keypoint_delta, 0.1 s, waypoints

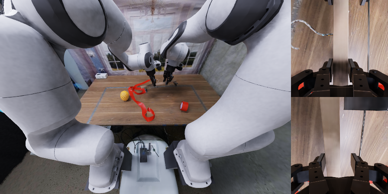R 181 464 622, -20 97 -17, 24 -12 -96, 42. L 69 469 600, 26 97 -3, 26 -10 -96, 23. Camera 636, -1 73 68, 100 2 0

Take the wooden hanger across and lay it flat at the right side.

R497509507500501507503501499 L500500499494503524506498479
